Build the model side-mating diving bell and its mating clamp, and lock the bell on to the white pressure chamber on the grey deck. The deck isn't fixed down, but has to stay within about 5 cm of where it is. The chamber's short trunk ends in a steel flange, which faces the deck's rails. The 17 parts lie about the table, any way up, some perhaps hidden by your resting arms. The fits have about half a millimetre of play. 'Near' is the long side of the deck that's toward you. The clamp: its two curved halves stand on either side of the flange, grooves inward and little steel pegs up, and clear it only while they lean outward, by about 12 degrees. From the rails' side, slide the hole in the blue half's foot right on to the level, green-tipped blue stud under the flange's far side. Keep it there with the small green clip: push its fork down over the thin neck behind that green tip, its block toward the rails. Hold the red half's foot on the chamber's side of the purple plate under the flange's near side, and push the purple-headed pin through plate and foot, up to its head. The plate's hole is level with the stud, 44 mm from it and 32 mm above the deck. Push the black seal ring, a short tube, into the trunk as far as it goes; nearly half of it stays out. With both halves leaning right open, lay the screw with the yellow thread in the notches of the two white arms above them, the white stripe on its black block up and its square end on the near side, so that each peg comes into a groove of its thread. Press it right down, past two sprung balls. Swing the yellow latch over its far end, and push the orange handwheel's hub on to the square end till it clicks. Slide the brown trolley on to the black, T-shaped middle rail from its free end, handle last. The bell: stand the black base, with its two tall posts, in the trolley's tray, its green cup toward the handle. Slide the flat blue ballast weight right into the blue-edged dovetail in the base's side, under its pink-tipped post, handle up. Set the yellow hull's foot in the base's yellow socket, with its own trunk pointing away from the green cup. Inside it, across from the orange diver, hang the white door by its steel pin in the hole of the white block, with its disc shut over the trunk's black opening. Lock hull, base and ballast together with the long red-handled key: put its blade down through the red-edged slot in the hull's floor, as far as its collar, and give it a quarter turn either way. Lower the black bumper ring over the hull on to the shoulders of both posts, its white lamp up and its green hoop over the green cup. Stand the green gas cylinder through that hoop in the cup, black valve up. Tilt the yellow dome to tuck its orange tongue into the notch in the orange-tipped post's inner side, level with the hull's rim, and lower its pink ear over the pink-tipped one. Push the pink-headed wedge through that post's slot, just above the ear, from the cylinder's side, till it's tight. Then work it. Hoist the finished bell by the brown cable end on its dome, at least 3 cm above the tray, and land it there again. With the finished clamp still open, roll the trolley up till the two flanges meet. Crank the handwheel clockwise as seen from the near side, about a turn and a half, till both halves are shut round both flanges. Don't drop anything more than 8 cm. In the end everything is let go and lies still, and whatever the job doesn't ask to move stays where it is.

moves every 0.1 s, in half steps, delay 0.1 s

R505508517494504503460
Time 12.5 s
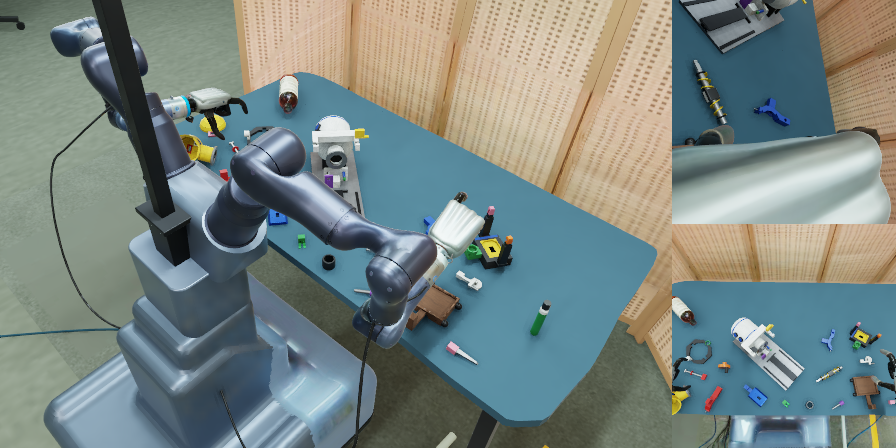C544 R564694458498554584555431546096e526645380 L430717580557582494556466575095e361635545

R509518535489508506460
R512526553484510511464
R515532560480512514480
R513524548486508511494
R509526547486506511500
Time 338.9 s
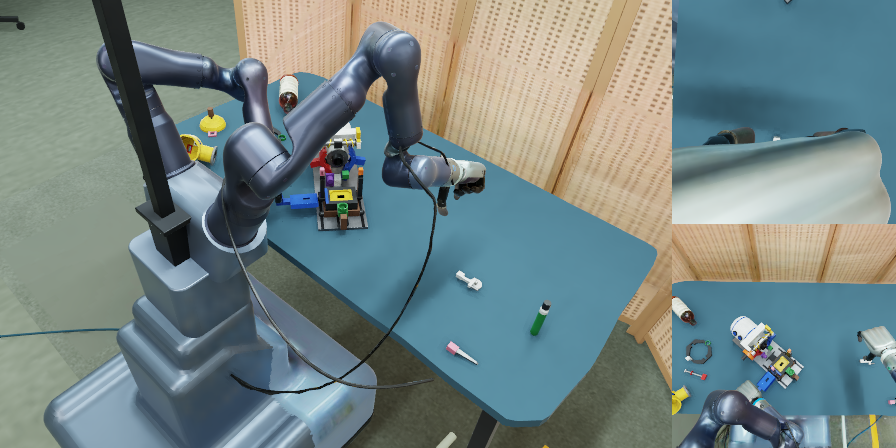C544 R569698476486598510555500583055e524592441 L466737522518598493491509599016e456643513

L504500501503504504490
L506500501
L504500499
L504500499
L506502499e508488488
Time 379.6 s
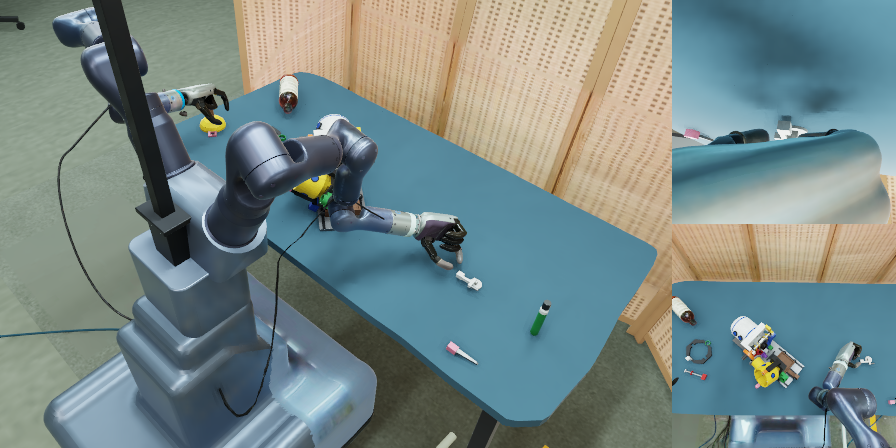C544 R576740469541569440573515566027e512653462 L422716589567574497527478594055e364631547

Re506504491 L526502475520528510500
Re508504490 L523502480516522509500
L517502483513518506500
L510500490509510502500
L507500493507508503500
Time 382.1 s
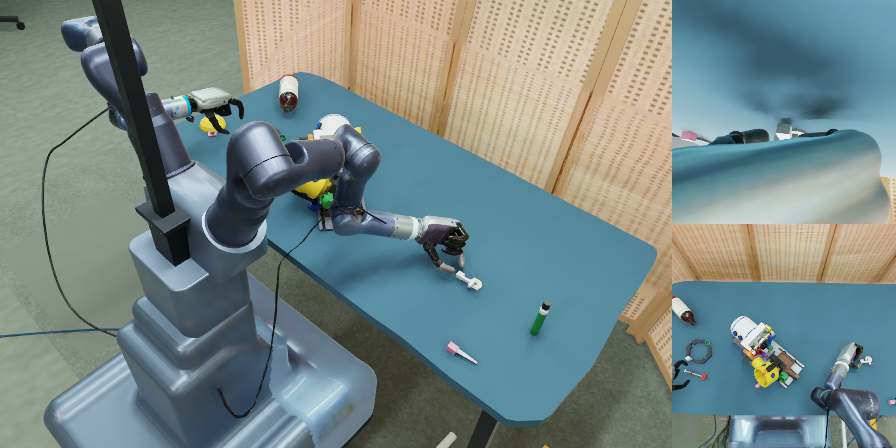C544 R578742467540569440574514566027e514655460 L430717581557582495556466575055e366635548

R503510493
R503508493
R503508495
R504508497
R501508496
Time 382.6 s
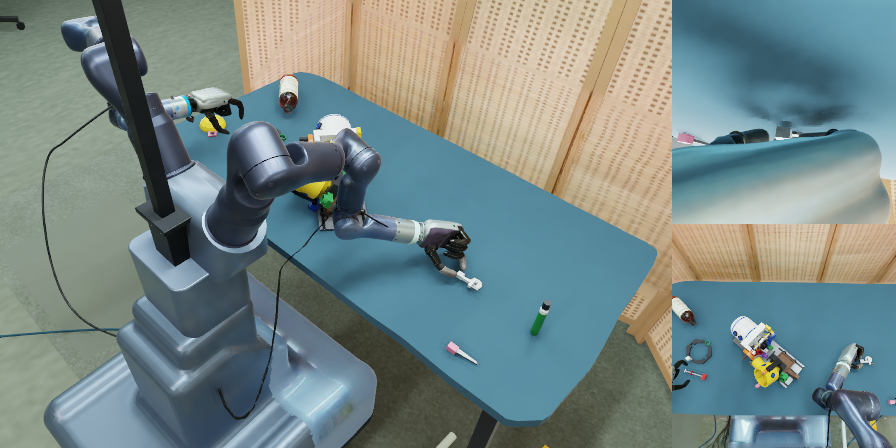C544 R579743466541569440574514566027e514656459 L430717581557582495556466575055e366635548

R502506498e508508486
R502504498e508508486
R504504497
R504502497
R502504498
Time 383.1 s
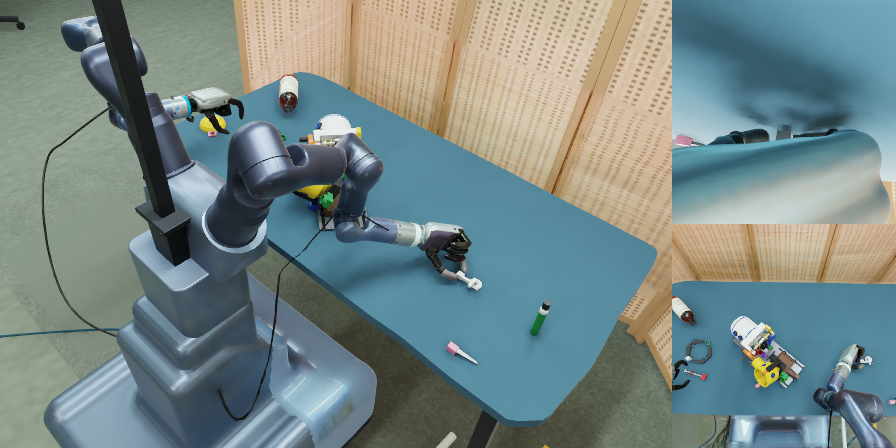C544 R579744465541569440573514566027e515657457 L430717581557582495556466575055e366635548

R500504500
hold
hold
hold
R500500500500498500474
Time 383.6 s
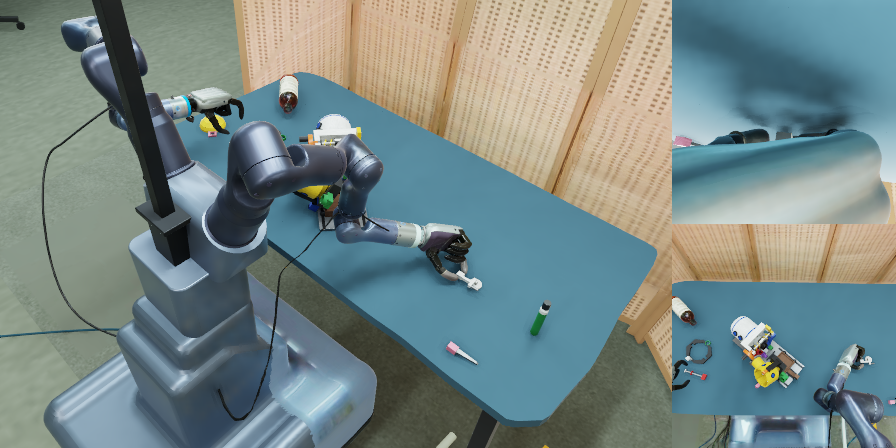C544 R579745465540569440573515566027e515658457 L430717581557582495556466575055e366635548

R500500500500498500474
R500500500500500500492
R500500500500500500492
R500500500500500500492
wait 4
R500500500500500500518
R500500500500500500518
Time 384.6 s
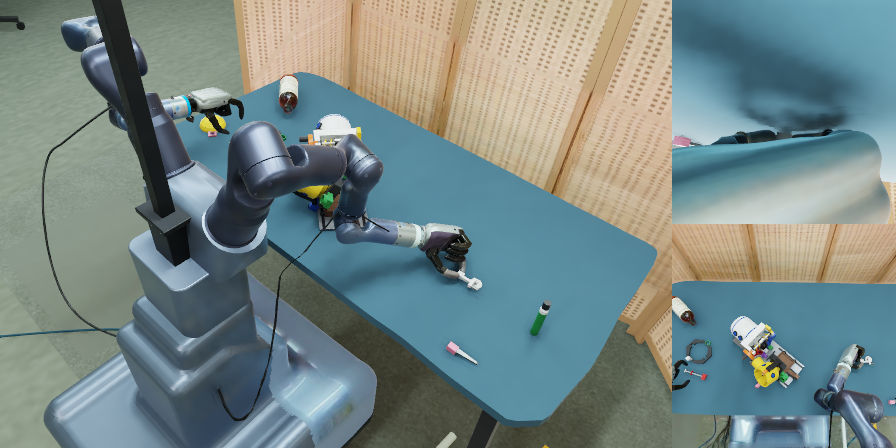C544 R580745465541569440573514567013e515658457 L430717581557582495556466575055e366635548

R500500500500500500511
hold
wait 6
R495478507
R488456514
R474452533501492494508
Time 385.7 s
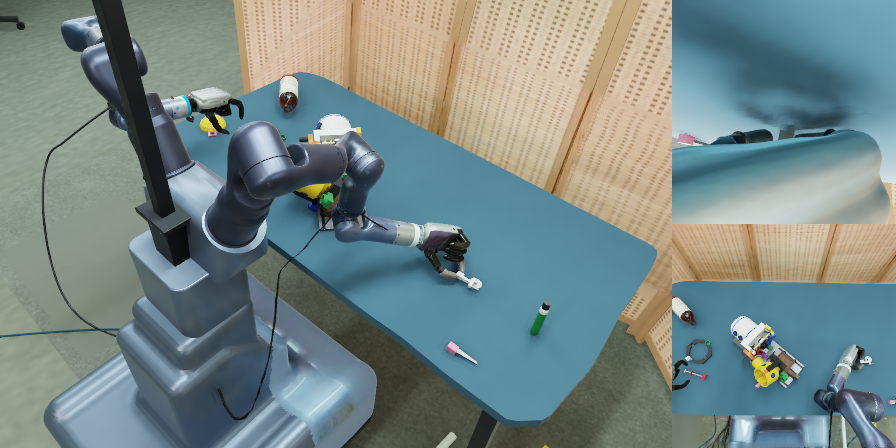C544 R578741466540569440573516567020e515656458 L430717581557582495556466575056e366635548

R457464541500484490508
R445478541498480490505
R443480543498478488500
R441482544498478488500
R439486542498476488500e471524507
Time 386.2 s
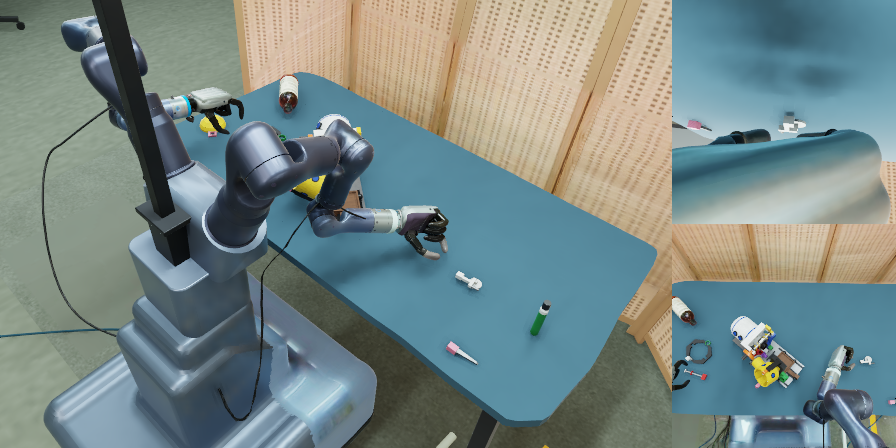C544 R566735474554564446564511576024e510654463 L430717581557582495556466575056e366635548

R462490527499486492500e487518498
R462492525499488496500
R451486532499484494500
R437484542499480494500
R460488528501488496500
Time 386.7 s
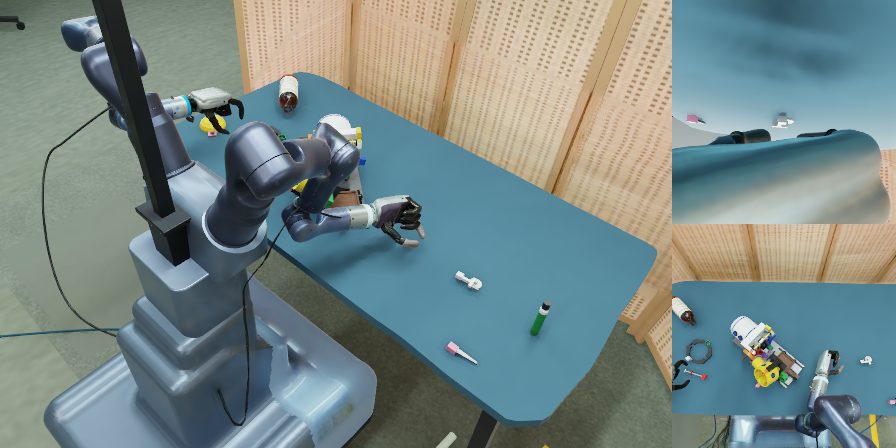C544 R554732482566559454552508585024e504657465 L430717581557582495556466575056e366635548

R462486527502490500500e493500503
R451480533500490502500e494492509
R443476541501488504500
R466482527502492502500
R466480527503494504500
